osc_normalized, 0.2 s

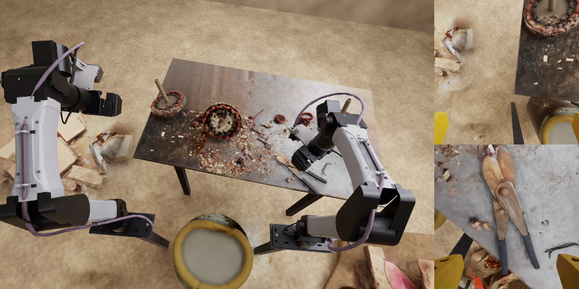R 251 -308 117, 7 4 -100, 68 -74 2, 74. L 278 350 298, 46 0 -89, -2 -100 0, 94. Camera -108 -10 855, 46 2 -89, 7 -100 2

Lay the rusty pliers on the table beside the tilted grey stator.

[-0.002, 0.004, -0.103, -0.026, 0.053, 0.099, -0.55, 0.000, 0.000, 0.000, 0.000, 0.000, 0.000, -1.00]
